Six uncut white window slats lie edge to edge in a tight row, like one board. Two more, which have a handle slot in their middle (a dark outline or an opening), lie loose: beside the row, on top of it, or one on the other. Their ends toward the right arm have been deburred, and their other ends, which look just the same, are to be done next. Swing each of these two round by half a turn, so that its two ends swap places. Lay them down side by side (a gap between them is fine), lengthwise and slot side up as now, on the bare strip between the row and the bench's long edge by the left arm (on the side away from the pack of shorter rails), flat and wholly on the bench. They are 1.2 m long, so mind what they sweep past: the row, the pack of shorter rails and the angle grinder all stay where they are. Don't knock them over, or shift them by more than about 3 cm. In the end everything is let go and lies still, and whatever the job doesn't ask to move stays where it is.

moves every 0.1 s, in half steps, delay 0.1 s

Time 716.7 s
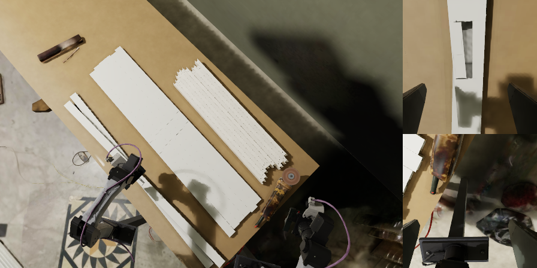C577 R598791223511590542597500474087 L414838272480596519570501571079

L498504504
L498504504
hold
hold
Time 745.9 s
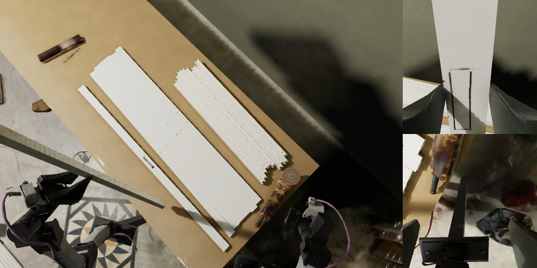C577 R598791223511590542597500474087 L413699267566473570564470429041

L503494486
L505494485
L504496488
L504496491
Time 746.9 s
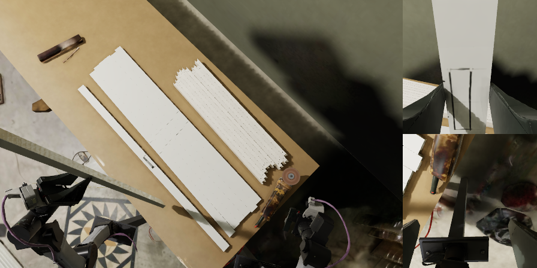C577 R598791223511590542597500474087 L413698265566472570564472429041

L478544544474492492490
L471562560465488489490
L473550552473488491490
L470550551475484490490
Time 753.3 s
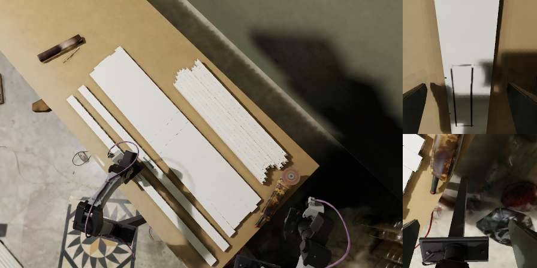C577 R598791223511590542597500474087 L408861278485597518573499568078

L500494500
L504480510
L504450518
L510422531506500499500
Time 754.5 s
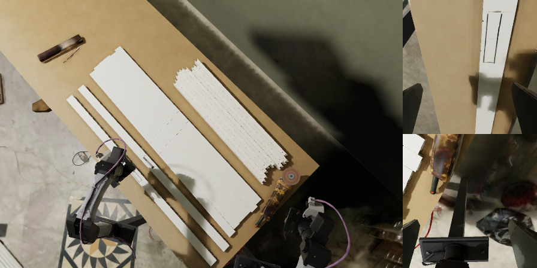C577 R598791223511590542597500474087 L403836272487599506573506568086

L503472512509502492500
L504472514509502492500
L505476511507502493500
L502482508507502496500
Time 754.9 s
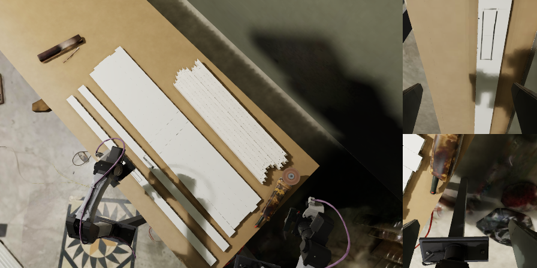C577 R598791223511590542597500474087 L403834273490599508574502568086

L501490502
L500496500
hold
hold
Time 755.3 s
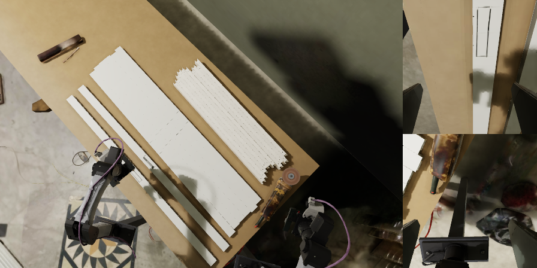C577 R598791223511590542597500474087 L404832273491599510574500567086

hold
hold
hold
hold
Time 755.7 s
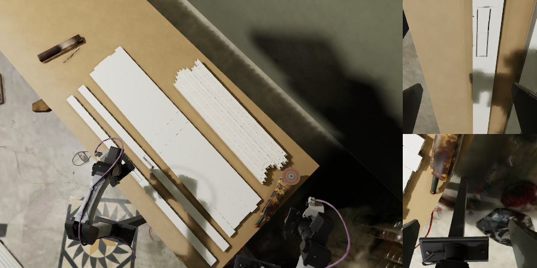C577 R598791223511590542597500474087 L404832273491599510574500567086

hold
hold
hold
hold
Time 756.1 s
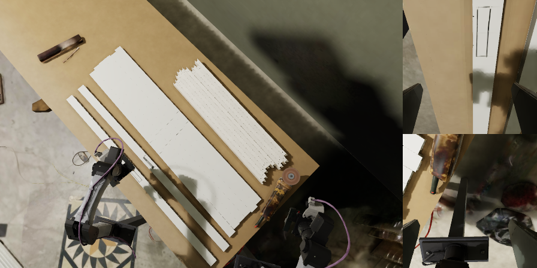C577 R598791223511590542597500474087 L404832273491599510574500567086

hold
hold
hold
hold
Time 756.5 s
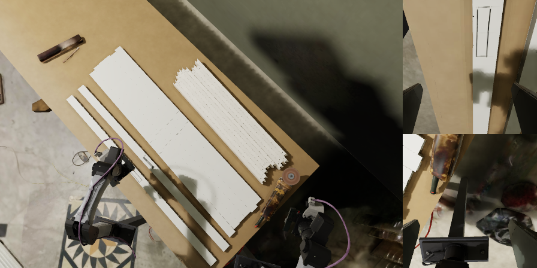C577 R598791223511590542597500474087 L404832273491599510574500567086

done
